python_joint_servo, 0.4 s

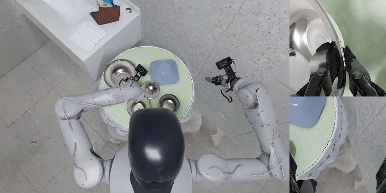R joints -13 -2 40 -109 6 -5 56, 483 -355 233, 70 36 -62, 45 -89 0, 120. L joints -12 -61 10 -102 25 39 -73, 509 106 65, 57 12 -81, -49 -75 -45, 4. Camera 43 14 1142, 32 1 -95, 0 -100 -1
right.servo_j([-0.226, -0.032, 0.700, -1.894, 0.106, -0.091, 0.980])
right.gripper.move(0.120)
left.servo_j([-0.209, -1.064, 0.181, -1.772, 0.432, 0.676, -1.281])
left.gripper.move(0.004)

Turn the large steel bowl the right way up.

left.servo_j([-0.240, -1.100, 0.252, -1.753, 0.403, 0.702, -1.244])
left.gripper.move(0.000)
